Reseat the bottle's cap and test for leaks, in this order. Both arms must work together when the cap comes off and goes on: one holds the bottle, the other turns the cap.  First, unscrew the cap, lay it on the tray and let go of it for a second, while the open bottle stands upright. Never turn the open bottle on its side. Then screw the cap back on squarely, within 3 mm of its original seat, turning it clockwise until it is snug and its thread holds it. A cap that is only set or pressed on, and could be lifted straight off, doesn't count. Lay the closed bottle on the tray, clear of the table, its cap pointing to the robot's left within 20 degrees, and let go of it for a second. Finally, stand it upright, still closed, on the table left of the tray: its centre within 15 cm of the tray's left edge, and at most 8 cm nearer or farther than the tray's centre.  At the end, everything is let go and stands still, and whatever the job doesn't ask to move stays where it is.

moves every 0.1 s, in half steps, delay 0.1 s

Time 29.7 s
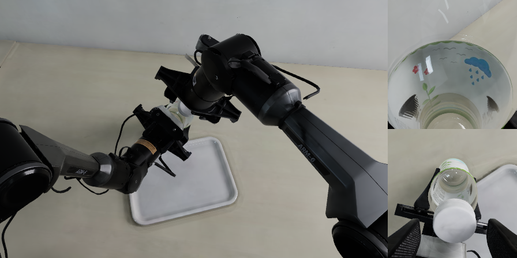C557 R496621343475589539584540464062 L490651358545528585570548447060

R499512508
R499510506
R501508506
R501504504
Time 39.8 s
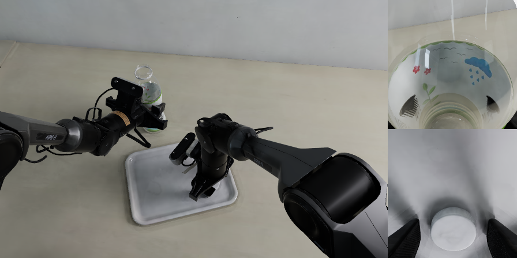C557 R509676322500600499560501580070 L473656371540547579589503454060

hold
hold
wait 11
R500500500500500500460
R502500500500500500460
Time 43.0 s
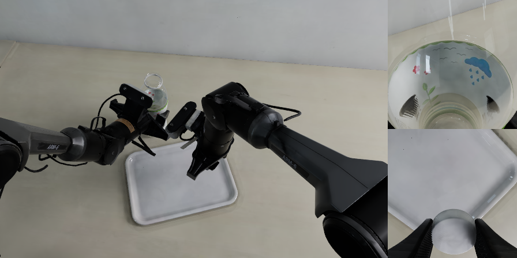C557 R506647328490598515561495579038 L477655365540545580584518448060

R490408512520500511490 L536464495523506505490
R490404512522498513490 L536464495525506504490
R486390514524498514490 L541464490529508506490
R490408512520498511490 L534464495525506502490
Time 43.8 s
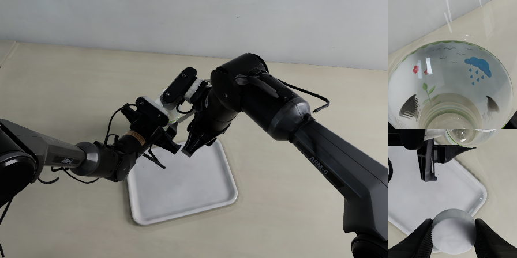C557 R501627334479593530561488578038 L483655360542539582576535445060

R489430510515498508490 L526468498520504501490
R488444512513500506490 L526466498520504501490
R488454514511500504490 L528468498520504501490
R488460514509500505490 L528468498518504499490
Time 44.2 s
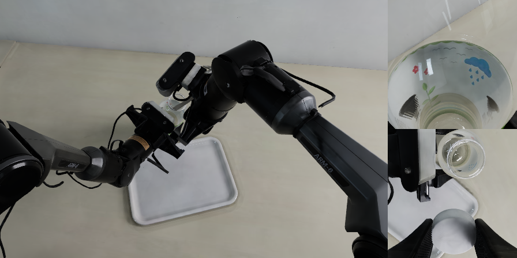C557 R499621337475590536562486578038 L485655359543536583573541445060

R488470514507500503490 L526466498518504499490
R490474512506500501490 L524466498518504499490
R490474512506500501490 L524468498518504499490
R490472512507500503490 L524466498518504497490
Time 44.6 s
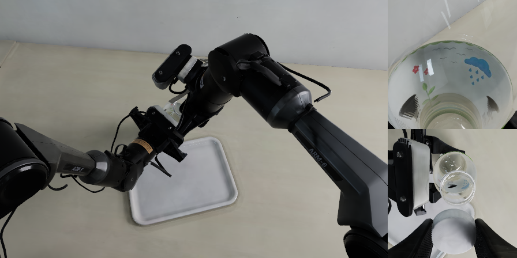C557 R498620339475590537562486577038 L487655357543535583571544445060

R491472509507500503490 L522466501516504498490
R495474505 L519466503514502496490
R496476501 L515466506513502494490
R498476500 L515466506513500494490
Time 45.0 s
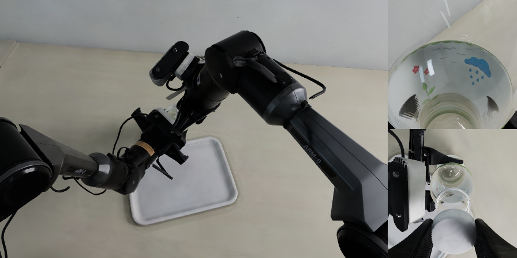C557 R496620341474589537562485577038 L488655357544534583569547445060

R498476500 L515466506513500492490
R498476500 L515466506511500492490
R498480498 L513470506509500495490
R500486498 L509476507507500495490
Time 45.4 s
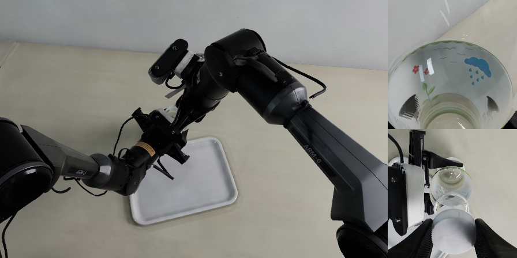C557 R496618341474589539562485577038 L489654357544531584569548446060

R502488498 L507480507506500497490
R502490498 L505486505
R502492498 L502492502
R500494500 L500494500
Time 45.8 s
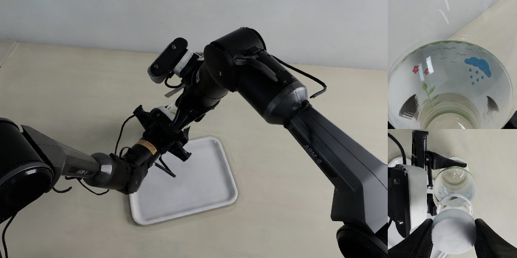C557 R496617341474588539562484577038 L490652358545529585570548447060

L500496500
hold
hold
hold
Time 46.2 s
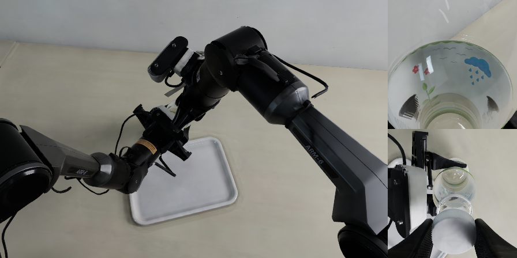C557 R496617341474588539562484577038 L490651358545528585570548447060

R498506502
R497514507
R495522509
R494528513
R492534513
R494532511
R496534511
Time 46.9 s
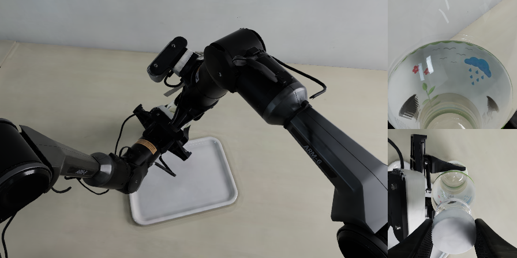C557 R495618342473587540562484577038 L490651358545528585570548447060

R496536511
R494536511
R494538511
R496534511
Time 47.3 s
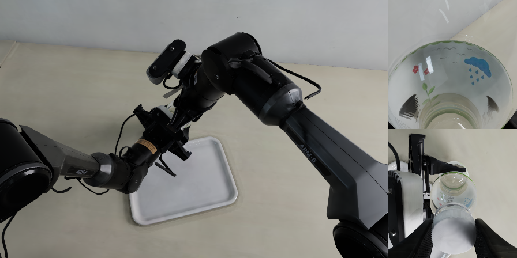C557 R495620343473587540562484577038 L490651358545528585570548447060

R497528509
R497524507
R497522507
R497520507
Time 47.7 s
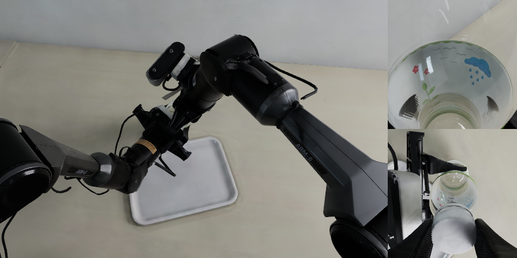C557 R494622343473588540562484577038 L490651358544528585570548447060

R499518504
R500512502
R500508500
R500506500
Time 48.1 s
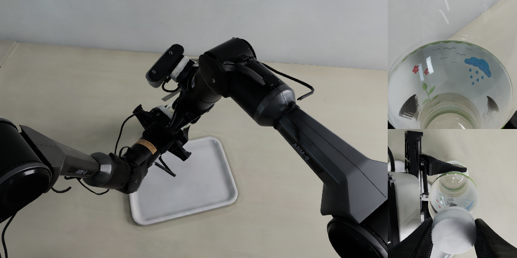C557 R494623344473588540562484577038 L490652358544529585570548447060

R500506500
R500504500
R500504500
R500504500
R500504500
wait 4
R500502500487540518490
R500502498473580536490
R500502498463612552490
R500500498462622556490 L502496500
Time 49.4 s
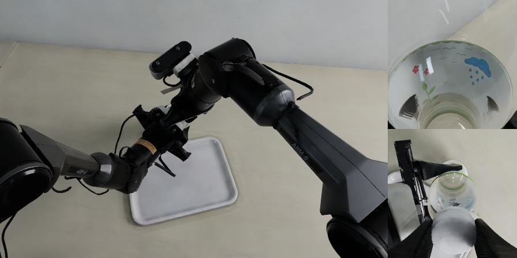C557 R494624344475588540585501552038 L489652358544529585570548447060

R500500498460626559490 L502496500
R498500498460626559490 L502496500
R497498496467602550490 L502494500
R498498498473580538490 L502494500
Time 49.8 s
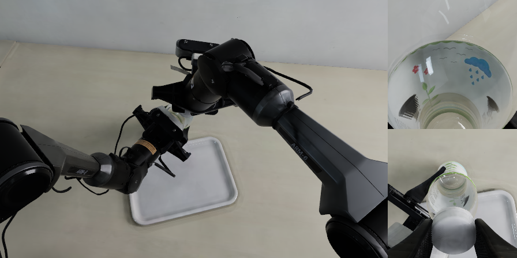C557 R495624345476588540594531488038 L490652358544529585570548447060

R498500498480562529490 L502496500
R500498498482556527490 L502496500
R500498498487540518490 L502496500
R500500498492524513490 L502496500
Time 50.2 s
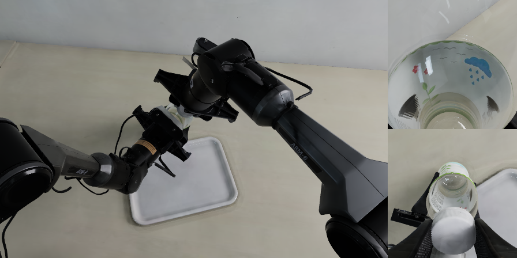C557 R495624344476589540583540461038 L490652358544529585570547447060

R500498498493516509490
R498498498493516509490
R498498498495514509490
R498498498495514509490
R500498498495514507490
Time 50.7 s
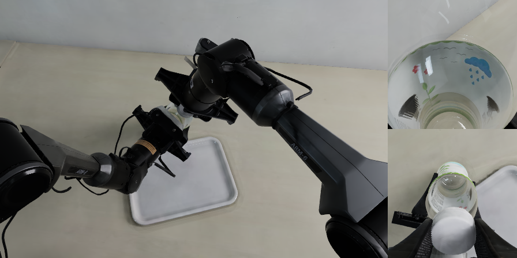C557 R495624344476589540583540461038 L489652358544529585570548447060

R500498498495514507490
R498498498495512507524
R498498498495512507524
R498498498497510507519
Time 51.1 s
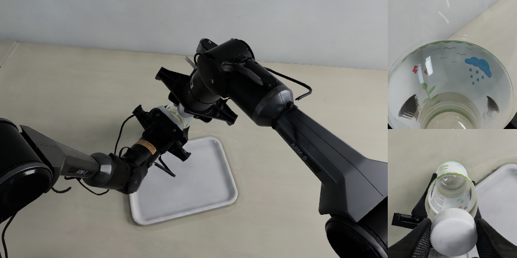C557 R495626344477589539579541453058 L491649358546526585569550448060

R500490498 L490516503494498499490
R500484500504494499500 L486530502490498502490
R500484500504494499500 L488530500490498502490
R502486500504494499500 L488528500490498503490
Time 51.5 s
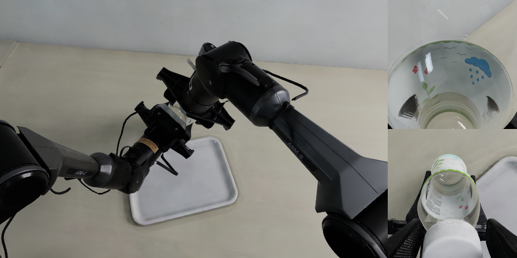C557 R495626344477590538578541452060 L492648358546524585570549448060

R511462490 L491524497492498503490
R521440481 L494516499
R543432477508500501512 L496494503494498499490
R561434478514500500512 L497476507493496495490
